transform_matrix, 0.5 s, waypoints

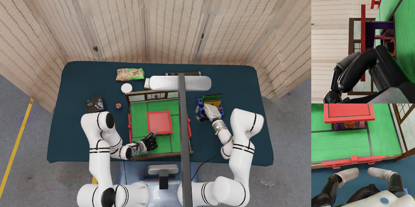R 402 -212 173, 11 56 -82, 99 -6 8, 16, tips 14 96 114, 4 116 149, -8 77 94, -25 82 77, -43 75 77. L 318 18 130, 89 -46 0, 0 0 -100, 8, tips 15 98 109, 43 107 137, 34 76 79, 51 74 70, 61 80 51. Camera 15 45 1238, 40 -2 -92, -3 -100 1
right matrix: 0.004 0.994 0.106 0.402 0.824 -0.064 0.563 -0.212 0.567 0.085 -0.820 0.173; gripper: 0.016; thumb: 0.014 0.096 0.114; index: 0.004 0.116 0.149; middle: -0.008 0.077 0.094; ring: -0.025 0.082 0.077; little: -0.043 0.075 0.077
left matrix: -0.457 0.002 0.889 0.318 -0.889 0.001 -0.457 0.018 -0.002 -1.000 0.002 0.130; gripper: 0.008; thumb: 0.015 0.098 0.109; index: 0.043 0.107 0.137; middle: 0.034 0.076 0.079; ring: 0.051 0.074 0.070; little: 0.061 0.080 0.051

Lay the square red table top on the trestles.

right matrix: 0.003 0.994 0.105 0.402 0.825 -0.062 0.562 -0.212 0.566 0.085 -0.820 0.173; gripper: 0.022; thumb: 0.014 0.097 0.114; index: 0.004 0.115 0.148
left matrix: -0.460 -0.001 0.888 0.318 -0.888 -0.002 -0.460 0.018 0.003 -1.000 0.000 0.129; gripper: 0.026; thumb: 0.017 0.096 0.113; index: 0.044 0.113 0.140
